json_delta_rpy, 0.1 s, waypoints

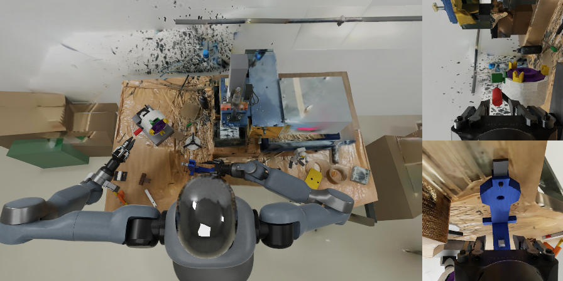R 303 40 59, 21 84 -50, -96 27 4, 47. L 401 371 223, 85 -53 0, 0 0 -100, 33. Camera -16 -15 1283, 36 1 -93, -1 -100 -1

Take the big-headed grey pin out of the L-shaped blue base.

{"right": {"position": {"x": 0.2, "y": 2.3, "z": -0.6}, "rotation": {"roll": 0.2, "pitch": 0.3, "yaw": -0.4}, "grip": 0.47}, "left": {"position": {"x": -0.1, "y": -0.2, "z": 0.0}, "rotation": {"roll": 0.6, "pitch": 0.0, "yaw": 0.2}, "grip": 0.33}}
